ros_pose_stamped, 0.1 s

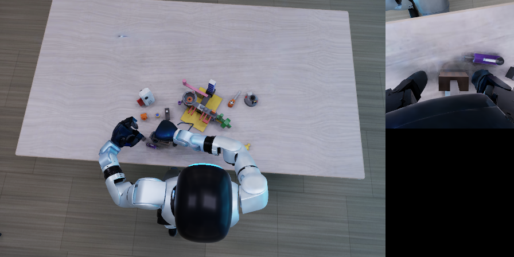R 192 148 25, -27 5 -96, 18 98 0, 61, tips -21 54 129, -21 126 127, -51 51 53. L 199 237 200, -12 -72 68, 97 -22 -7, 22, tips 2 67 126, 3 96 131, 43 43 56. Camera 31 27 996, 23 1 -97, 3 -100 0
right_pose: {position: {x: 0.1922, y: 0.1478, z: 0.0245}, orientation: {x: -0.090, y: -0.986, z: -0.011, w: 0.140}}
right_gripper: {position: 0.0606}
right_thumb: {thumb_x: -0.0215, thumb_y: 0.0542, thumb_z: 0.1292}
right_index: {index_x: -0.0212, index_y: 0.1260, index_z: 0.1269}
right_middle: {middle_x: -0.0513, middle_y: 0.0509, middle_z: 0.0535}
left_pose: {position: {x: 0.1990, y: 0.2371, z: 0.1995}, orientation: {x: 0.292, y: 0.272, z: -0.725, w: 0.561}}
left_gripper: {position: 0.0225}
left_thumb: {thumb_x: 0.0020, thumb_y: 0.0674, thumb_z: 0.1259}
left_index: {index_x: 0.0028, index_y: 0.0965, index_z: 0.1309}
left_middle: {middle_x: 0.0427, middle_y: 0.0425, middle_z: 0.0564}

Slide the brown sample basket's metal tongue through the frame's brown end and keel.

right_pose: {position: {x: 0.1925, y: 0.1468, z: 0.0229}, orientation: {x: -0.087, y: -0.987, z: -0.011, w: 0.137}}
right_gripper: {position: 0.0179}
right_thumb: {thumb_x: -0.0186, thumb_y: 0.0666, thumb_z: 0.1284}
right_index: {index_x: -0.0182, index_y: 0.1142, index_z: 0.1266}
right_middle: {middle_x: -0.0513, middle_y: 0.0509, middle_z: 0.0534}
left_pose: {position: {x: 0.1990, y: 0.2371, z: 0.1996}, orientation: {x: 0.291, y: 0.272, z: -0.726, w: 0.561}}
left_gripper: {position: 0.0282}
left_thumb: {thumb_x: 0.0019, thumb_y: 0.0678, thumb_z: 0.1258}
left_index: {index_x: 0.0026, index_y: 0.0957, index_z: 0.1307}
